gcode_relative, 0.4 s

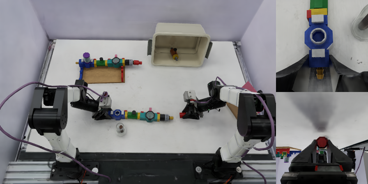R 253 -186 40, 0 83 -56, -100 1 1, 25. L 262 171 24, -2 -86 -50, -100 3 0, 30. Camera -184 49 954, 52 -1 -85, -1 -100 1

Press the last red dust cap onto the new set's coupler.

T1 G91 G1 X-7.3 Y1.5 Z-7.8 A2.4 B0.7 C-0.8 S0.0
T2 G91 G1 X0.0 Y0.0 Z0.0 A0.0 B0.0 C0.0 S0.0
